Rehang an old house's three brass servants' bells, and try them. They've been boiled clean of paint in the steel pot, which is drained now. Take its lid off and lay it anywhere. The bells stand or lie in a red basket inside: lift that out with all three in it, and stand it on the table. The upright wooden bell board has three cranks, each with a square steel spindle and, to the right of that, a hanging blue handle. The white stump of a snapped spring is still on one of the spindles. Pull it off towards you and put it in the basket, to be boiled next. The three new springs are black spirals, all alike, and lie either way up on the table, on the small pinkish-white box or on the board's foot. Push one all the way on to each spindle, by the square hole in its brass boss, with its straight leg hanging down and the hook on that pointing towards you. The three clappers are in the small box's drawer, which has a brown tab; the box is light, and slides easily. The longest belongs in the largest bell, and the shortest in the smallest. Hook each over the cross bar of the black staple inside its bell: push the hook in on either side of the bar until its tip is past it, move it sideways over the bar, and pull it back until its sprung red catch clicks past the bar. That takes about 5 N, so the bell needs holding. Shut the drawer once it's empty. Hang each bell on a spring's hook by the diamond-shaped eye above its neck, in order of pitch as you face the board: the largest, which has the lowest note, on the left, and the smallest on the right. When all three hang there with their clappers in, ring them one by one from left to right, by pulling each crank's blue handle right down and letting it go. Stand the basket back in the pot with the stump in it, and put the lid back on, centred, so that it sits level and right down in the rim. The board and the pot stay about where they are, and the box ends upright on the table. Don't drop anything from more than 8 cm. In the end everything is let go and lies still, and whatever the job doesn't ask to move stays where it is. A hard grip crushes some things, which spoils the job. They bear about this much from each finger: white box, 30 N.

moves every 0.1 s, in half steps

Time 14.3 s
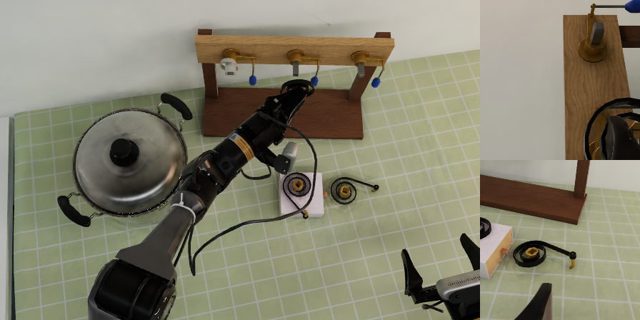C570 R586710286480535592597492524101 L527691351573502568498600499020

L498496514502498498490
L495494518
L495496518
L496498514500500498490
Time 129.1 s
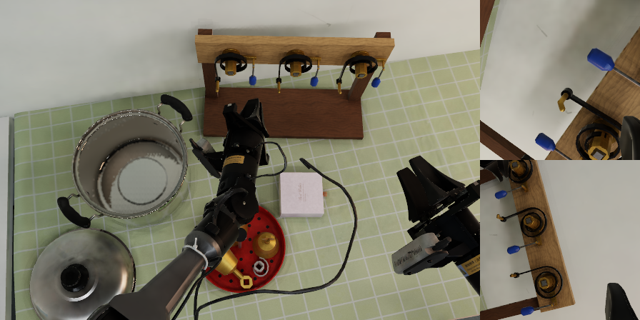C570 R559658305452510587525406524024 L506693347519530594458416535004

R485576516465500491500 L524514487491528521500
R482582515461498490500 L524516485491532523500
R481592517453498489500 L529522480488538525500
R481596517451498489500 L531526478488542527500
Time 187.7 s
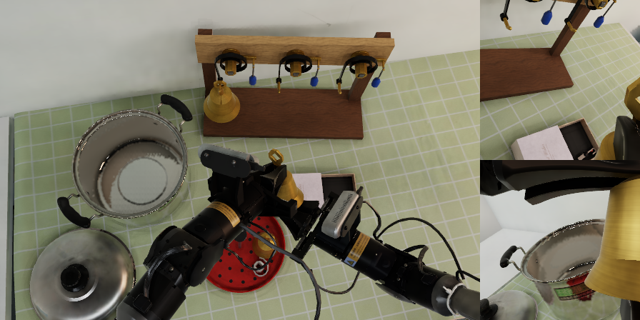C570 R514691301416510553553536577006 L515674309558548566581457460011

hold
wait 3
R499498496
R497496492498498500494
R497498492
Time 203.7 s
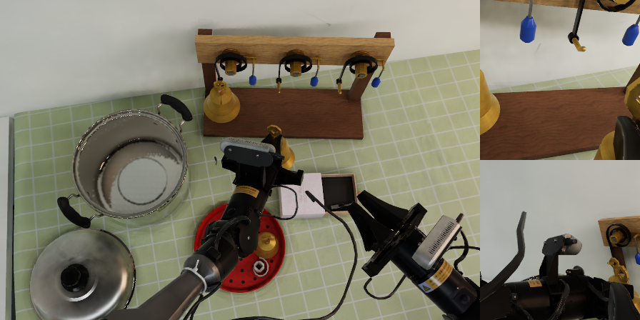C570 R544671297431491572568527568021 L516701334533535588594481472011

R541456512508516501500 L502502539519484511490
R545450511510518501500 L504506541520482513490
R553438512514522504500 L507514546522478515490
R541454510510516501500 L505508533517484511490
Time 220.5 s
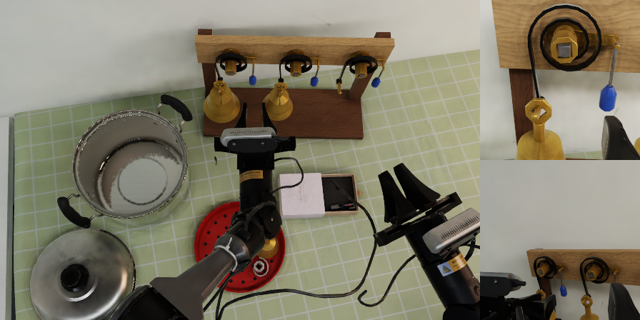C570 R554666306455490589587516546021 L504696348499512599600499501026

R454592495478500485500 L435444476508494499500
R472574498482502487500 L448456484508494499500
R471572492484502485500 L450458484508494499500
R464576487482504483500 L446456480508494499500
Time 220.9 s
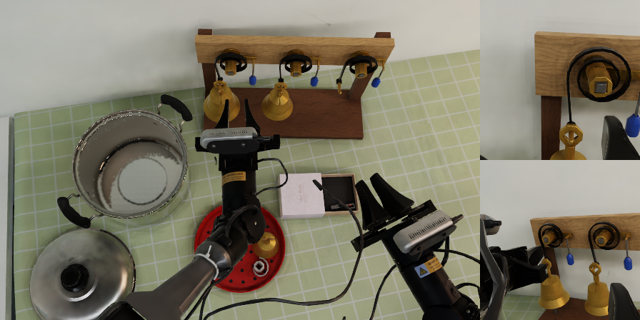C570 R548677305454501589588516545021 L496688345497508600600497503026

R454588481479504481500 L437448477508494499500
R470570487484504484500 L450458483506496499500
R470564485486504486500 L452460481506496499500
R463564478484504485500 L451460479506496501500
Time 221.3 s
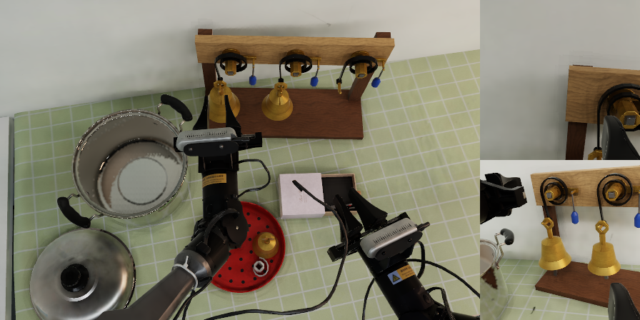C570 R541689302456514589590513542021 L488679342494503600600496506026

R453570473482504485500 L443456475506496501500
R467558479484506487500 L454464481
R467560477486506488500 L455464479504498501500
R463566474484506485500 L451462477506498501500
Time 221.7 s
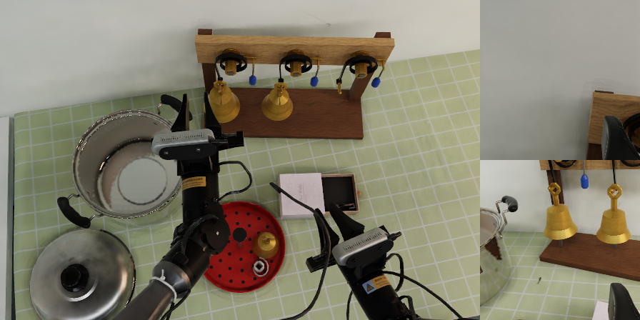C570 R535698298459524588591510539021 L480671339492499600600495507026

R458574470482506485500 L443456475506496501500
R467560475486506488500 L456466481506496501500
R470560473486506488500 L457466479506496499500
R466564469486506488500 L453464477506498501500
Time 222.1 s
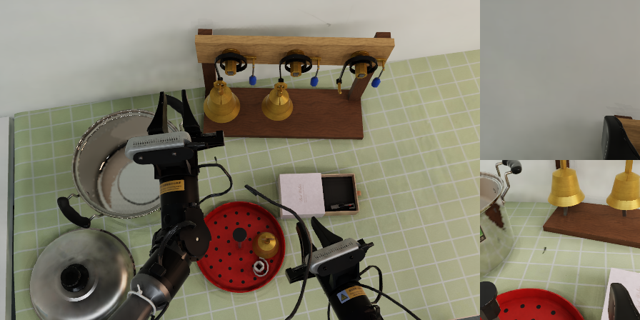C570 R528707294463534587593507536021 L472663336490494599599494509026

R463574464484506485500 L445456474506498499500
R472560472488504488500 L457466479
R474558472488504488500 L457466477504496499500
R470562467488504488500 L451462475504496499500
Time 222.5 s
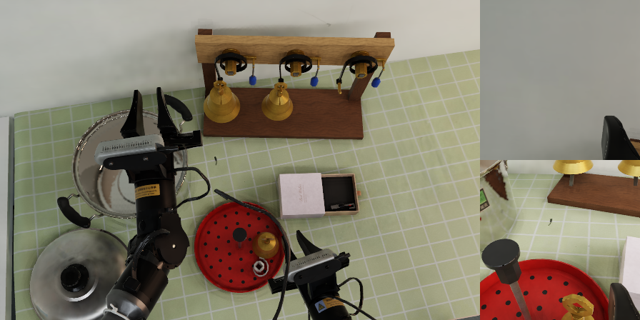C570 R522716289468542585594504533021 L464654332489490599599492511026

R465570462486506486500 L444454471506494501500
R476554470488504488500 L459470480
R483544475489502490500 L459470480504496501500
R487538478491502491500 L455464477506496501500
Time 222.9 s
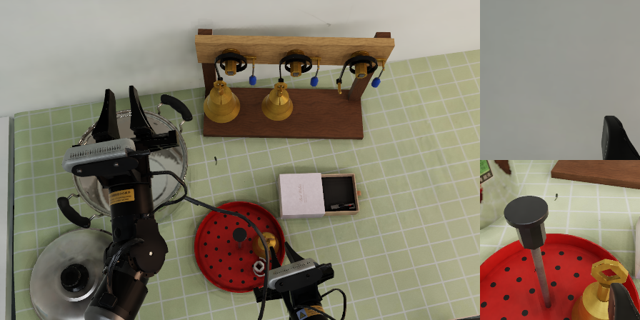C570 R518723286472547584595503530021 L456646329486486598599490513026

R483540477491500491500 L446454472506496501500
R488534482493500491500 L461466478
R496526487495498493500 L461462478506498499500
R499518490497498493500 L457454475508496497500
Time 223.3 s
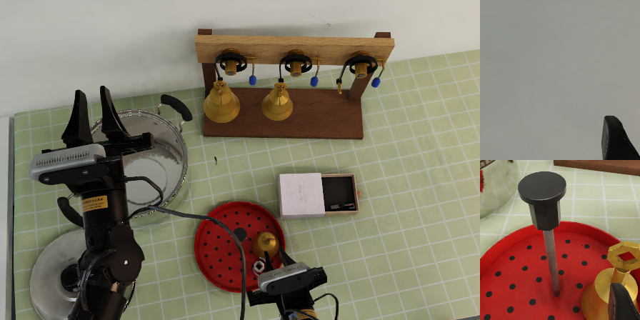C570 R516725284474549583596503529021 L448639325484482597598490515026

R501516492497498493500 L448444470508494497500
R501516492497498493500 L463458478506496499500
R503516492497498493500 L461458478506496499500
R501512492 L457454475507496497500
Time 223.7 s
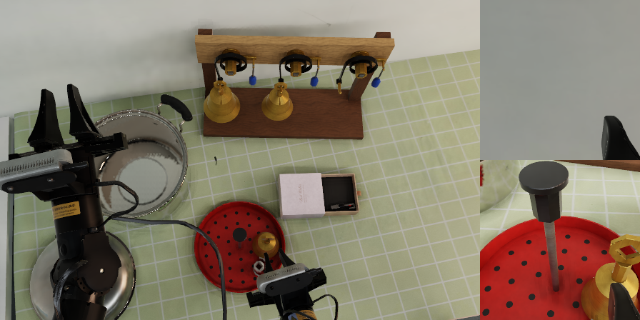C570 R516727283474551582596501529021 L441631321481478596598489517026

R501508496 L455452473507496497500
R500504498 L459454474508496497500
L465460477506496499500
L498490490497502504500
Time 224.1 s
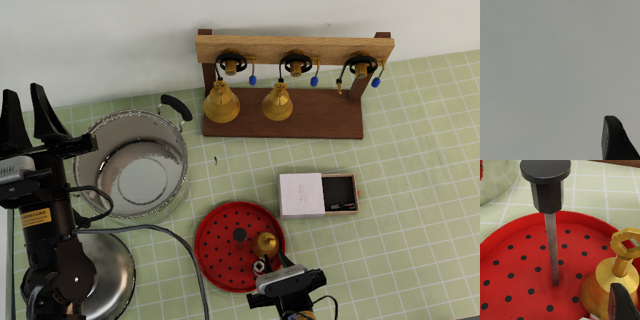C570 R516727283474551582596500530021 L434624317478474594597487519026

L527518498489510506500
L550542503482516513500
L566560508477522517500
L562558507477520517500
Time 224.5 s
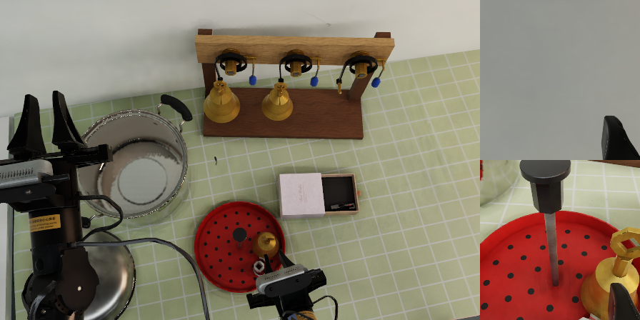C570 R516727283475551582596500530021 L441628317488481597599495512026

L564560507477520519488
L566560506477522519488
L558556505479520517494
L562560505479520517500
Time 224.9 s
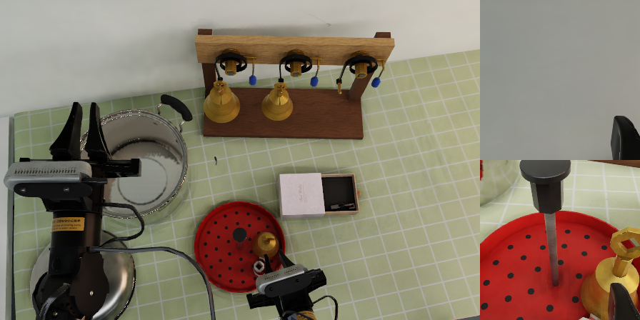C570 R516727283475551582596500530021 L451636317500492600600506500014

L566564504479522517500
L558558503482520515500
L560562503479520519500
L564566503477522519500
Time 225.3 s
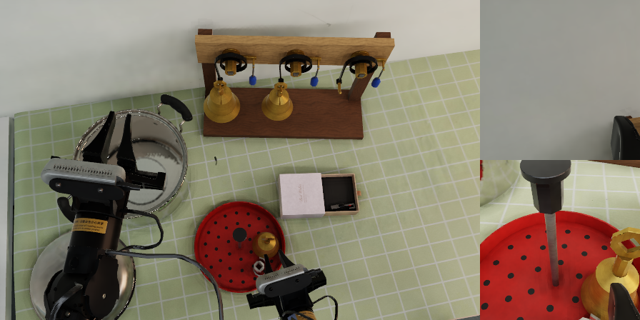C570 R516727283474551582596500530021 L461644317512502599598514488014

L558562505479520517500
L562568507477522519500
L566574508477524521500
L557568508479520517500
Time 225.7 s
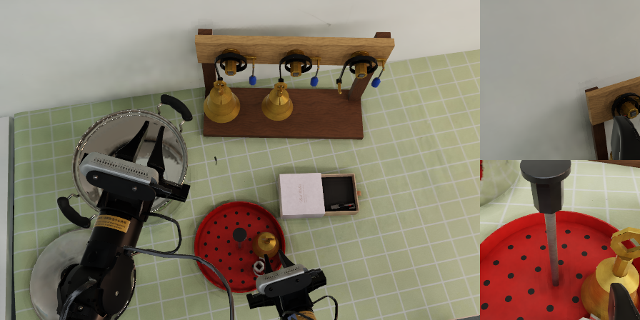C570 R516727283474551582596500530021 L470653317523514596594521474014

L560566507479522519500
L562566505479524519500
L558560505481522517500
L560560505480522515500
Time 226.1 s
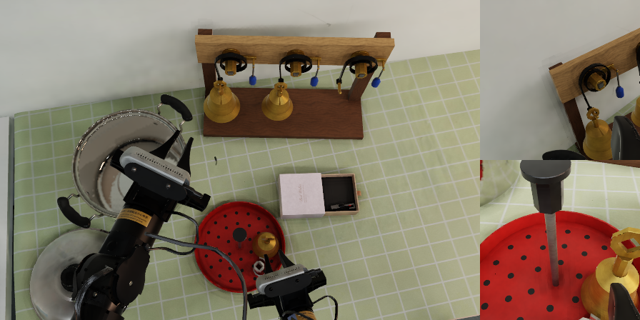C570 R516727283474551582596500530021 L479662317533527590587529460014

L564562503478522515500
L558556503480520513500
L561562501481522517500
L564564501479524517500
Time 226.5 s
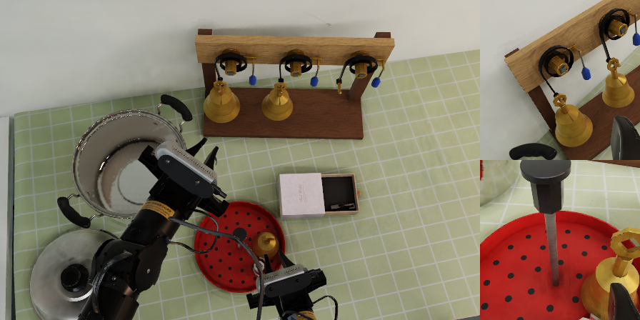C570 R516727283474551582596500530021 L489671317540540583579530447014

L559558501482522515500
L561562501481522517500
L563564499481524519500
L559560499481522517500
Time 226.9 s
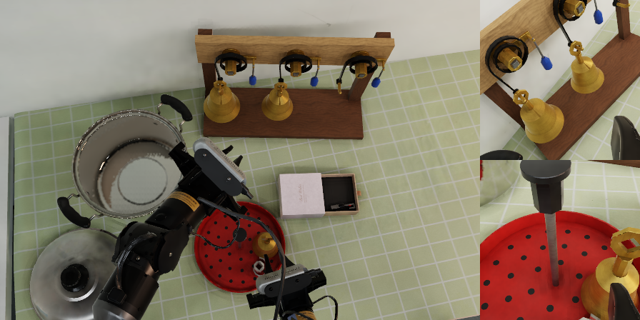C570 R516727283474551582596500530021 L498680317546552572568532434014

L559564497481522517500
L563568495481524517500
L559562495483522518500
L559564495483522518500
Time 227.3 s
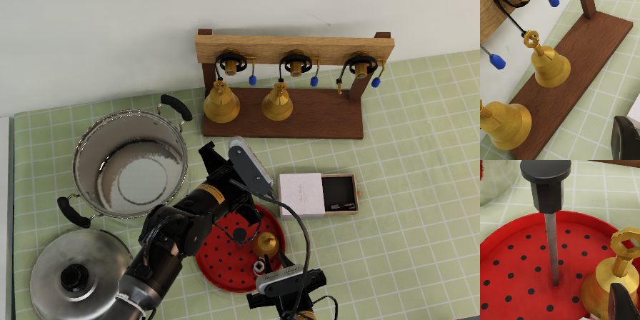C570 R516727283474551582596500530021 L507689316548563561557531424014

L562566493481524519500
L560564493481522517500
L560566491481522517500
L562570489481524519500
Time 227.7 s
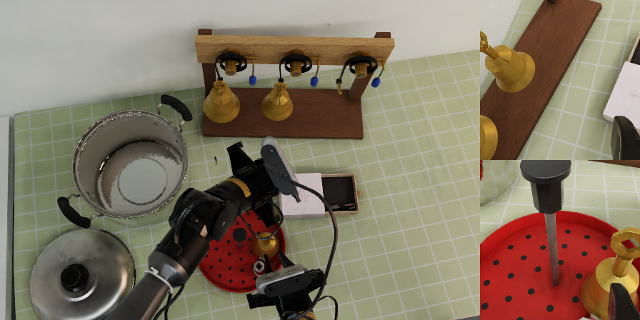C570 R516727283474551582596500530021 L516698315548573549544528415014

L558564490483522518500
L560568489483524518500
L563570487481524519500
L559566486481524517500
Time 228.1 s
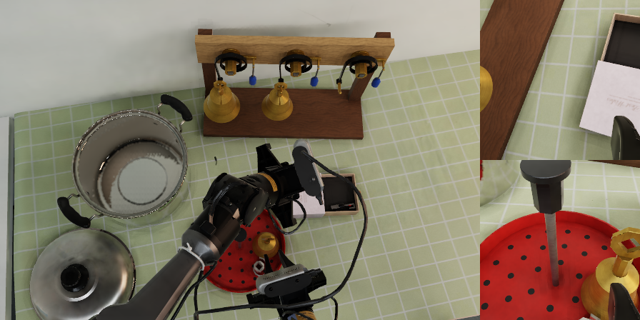C570 R516727283474551582596500530021 L525708314546582536531523408014

L559568482481524519500
L559570482481524519500
L559568482483524518500
L551566481484522516500
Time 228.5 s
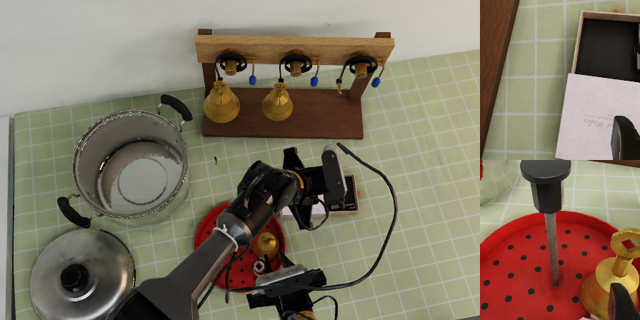C570 R516727283474551582596500530021 L534718313541588522517516403014

L545558482486520514500
L537548483488516512500
L531540484490514511500
L526532486493512509500
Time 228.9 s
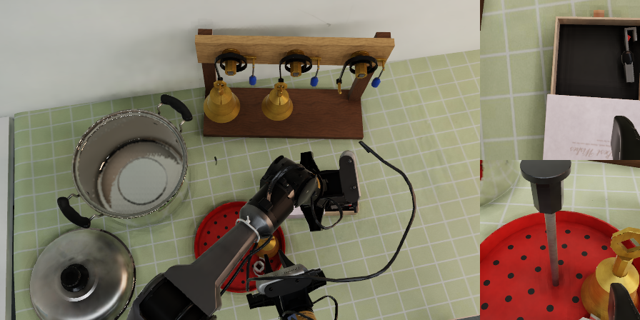C570 R516727283474551582596500530021 L540725312537592514509512401014

L518524488495508505500
L514522490495508503500
L514522490495508503500
L516522488495508503500
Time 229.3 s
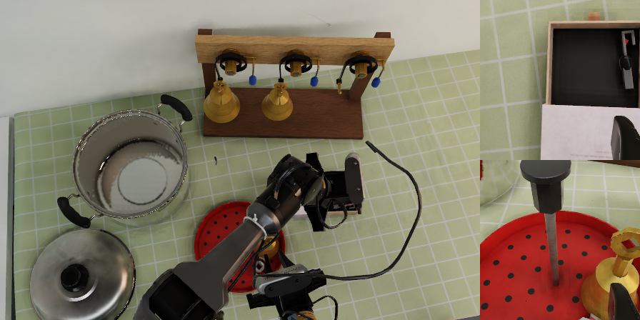C570 R516727283474551582596500530021 L542727311535593512506511401014

L518524487493508505500
L518524487493508505500
L514522488493506505500
L510518489495506503500
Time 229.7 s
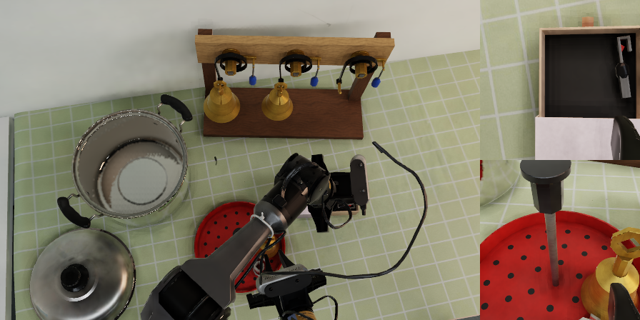C570 R516727283475551582596500530021 L543729311534594509503509400014

L506514489
L505512491
L505510491
L505510491
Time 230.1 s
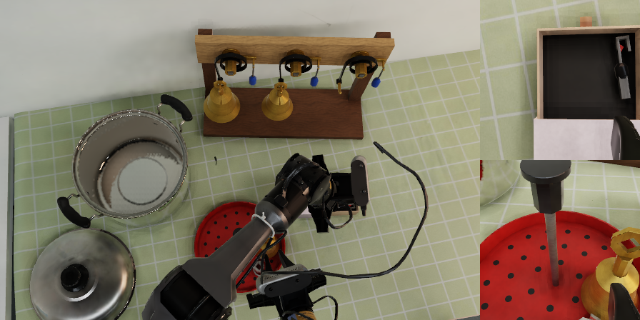C570 R516727283475551582596500530021 L544729311533594509502509400014

L505508491
L503506492
L503504496
hold
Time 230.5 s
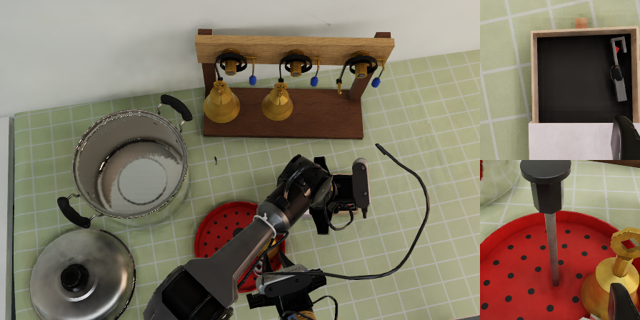C570 R516727283475551582596500530021 L544730310533594508501508400014

hold
hold
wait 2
R503498496502496500500 L476488500500492498500
R505498493504492499500 L453476501502486498500
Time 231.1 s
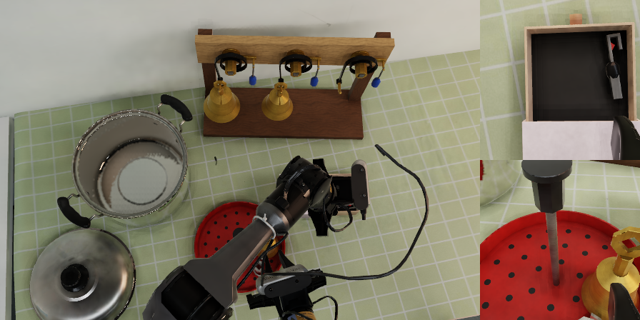C570 R516727283474551582595500530021 L543731308532594507501507400014

R507498495504494499500 L433462502505478497500
R506496499504496499500 L424450509507474495500
R504494503 L418446510509472495500
R504494503 L440460509507478497500
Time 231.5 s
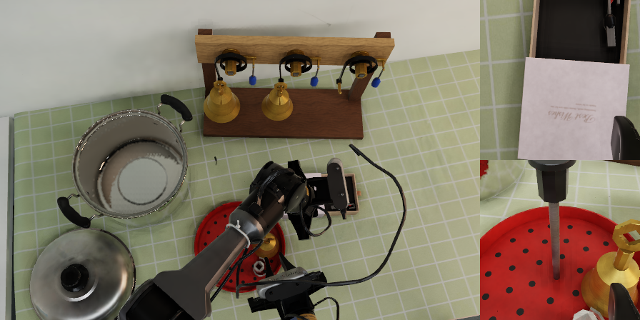C570 R516728282473551582595499532021 L532724307533594511513508401014

R504494503 L438462509508478497500
R504494503 L430462506508476497500
R504494503 L419458504508474497500
R504494503 L436464509508478497500
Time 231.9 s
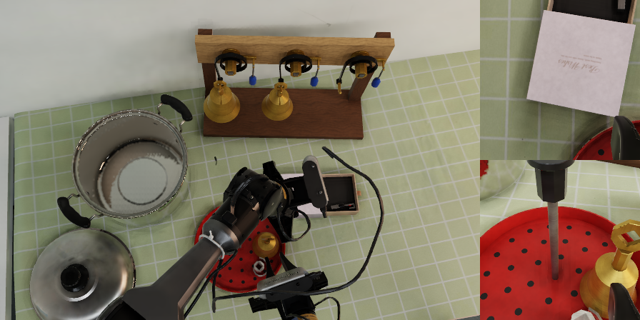C570 R516728282473550582594498533021 L521719306532593517524509403014

R502496502 L436462507508478497500
L429460504510476498500
L417458500511474496500
L435464504508478497500
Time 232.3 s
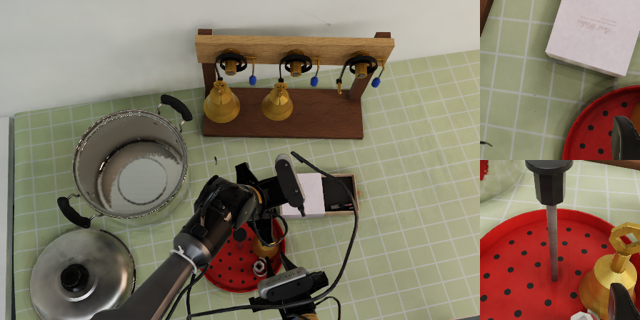C570 R516727282473550582594498533021 L511714305531592523535512407014

L435464504508478497500
L427464501508476497500
L416460496510474498500
L433466500510478498500
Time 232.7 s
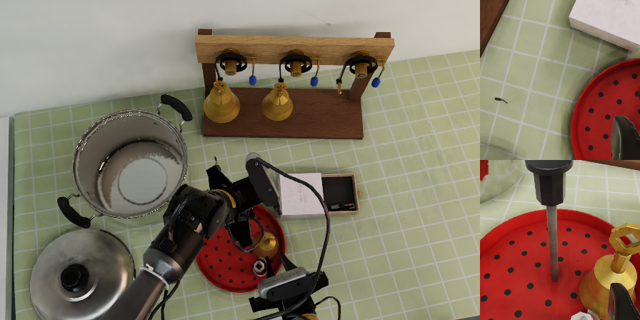C570 R516727282472550582595498533021 L500708303529591529545513412014

L433466500510478498500
L428464497510476498500
L416460494510474498500
L434468498510478498500
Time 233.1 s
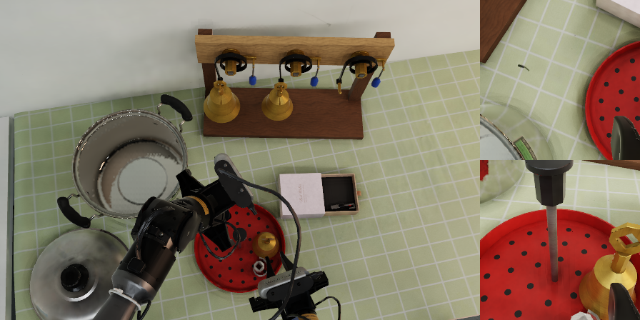C570 R516727282472550582595498533021 L490703302527589536555516418014

L432470496508478499500
L427468491508476499500
L415462487510472499500
L433470490508478499500
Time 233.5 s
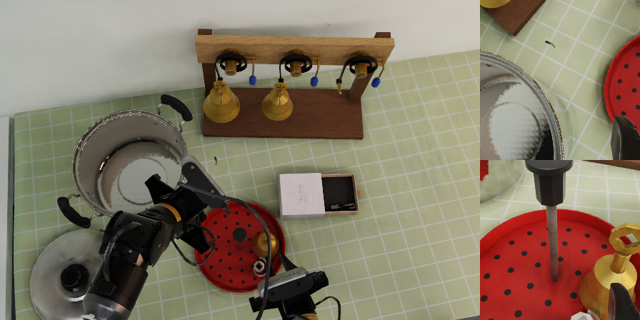C570 R516727282472550582595498533021 L479698301524587542565518426014

L431472488508478499500
L425470485508476499500
L416466481508472497500
L435472486506478499500
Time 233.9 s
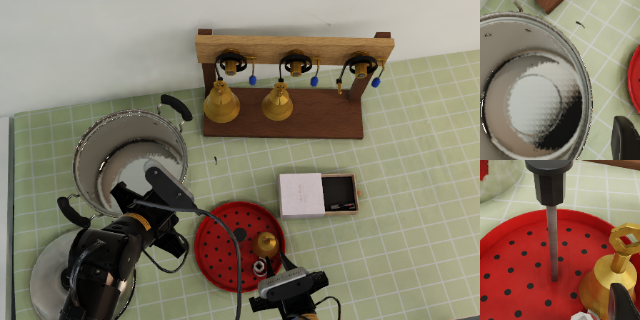C570 R516727282472550582595498533021 L468693299519585549573521435014

L443476486506480499500
L449478486506482499500
L449478486506482499500
L455480487504484499500
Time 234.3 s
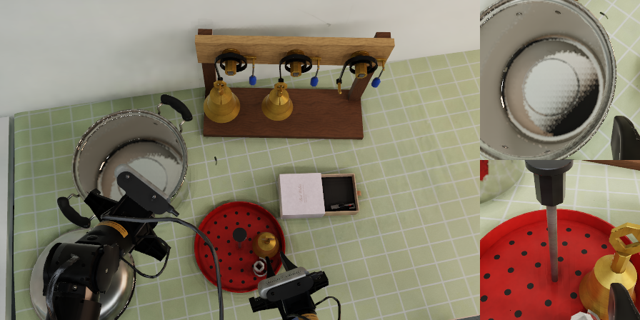C570 R516727282472550582595498533021 L460689297514584553579522443014

L463484489504486499500
L475490492502490498500
L479490495504492501500
L481490495504494501500
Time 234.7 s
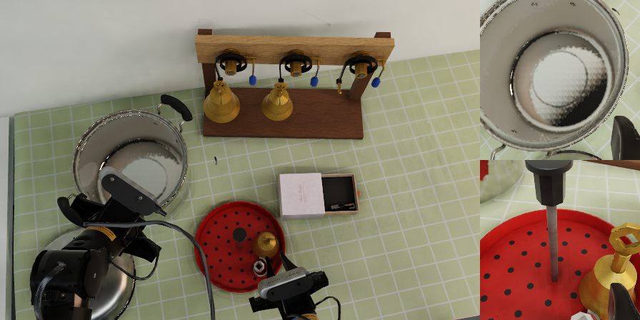C570 R516727282472550582595498533021 L456688296512583554582522448014

L479490495504492501500
L477490493504492501500
L479490493502492500500
L479492493502492500500
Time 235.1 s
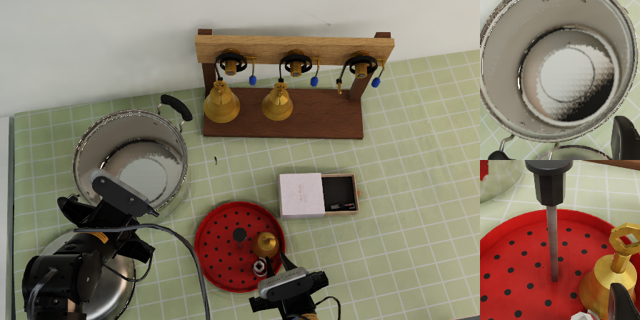C570 R516727282472550582595498533021 L454687295510583555584523451014

L486494496
L490492499
L494494499
L492494499
L494494499
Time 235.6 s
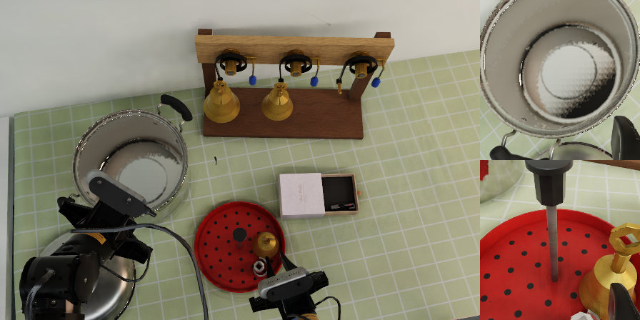C570 R516727282472550582595498533021 L453686295510583555584523451014

L494494499
L496494499
L496496499
hold
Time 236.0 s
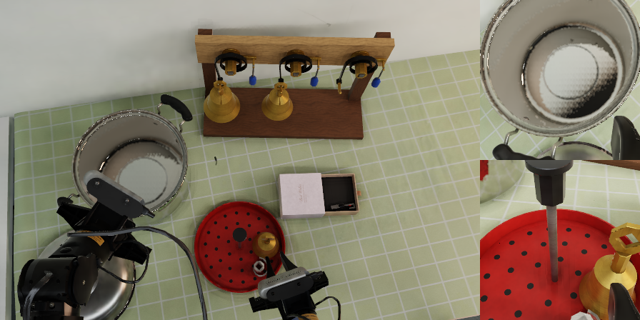C570 R516727282472550582595498533021 L452686295509582556585523452014

hold
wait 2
R496508516
R491518533
R486524540
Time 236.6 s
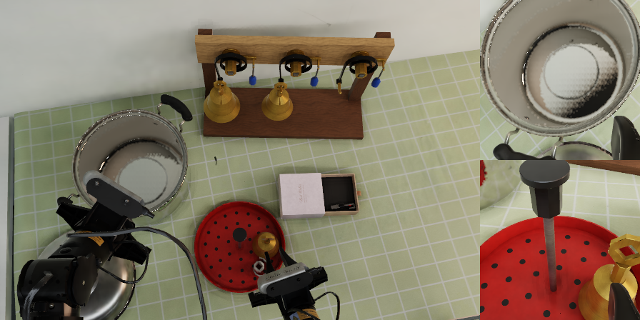C570 R516727285472549583595499532021 L452686295509582556585523452014

R484534540498500500500
R481532534
R479528529
R484520516
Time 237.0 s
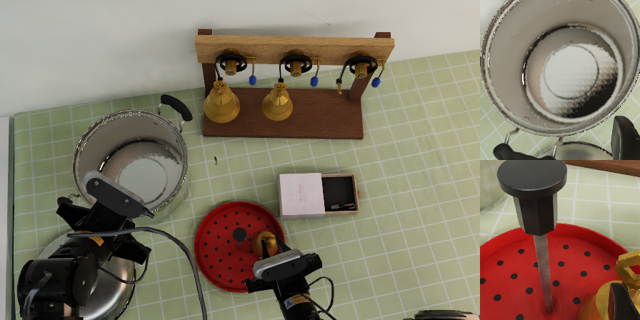C570 R514731291472548583595499532021 L452686294509582556585523452014

R489518506
R492512503
R492510501
R492510501
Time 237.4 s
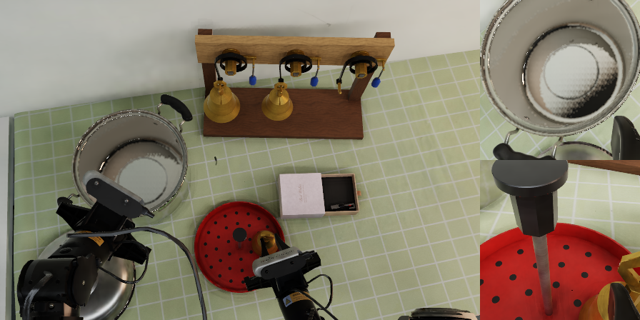C570 R514732292472549583595499532021 L452686294509582556585523452014

R492510499
R494508499498500500479
R496504499500500500479
R500502500500500500489
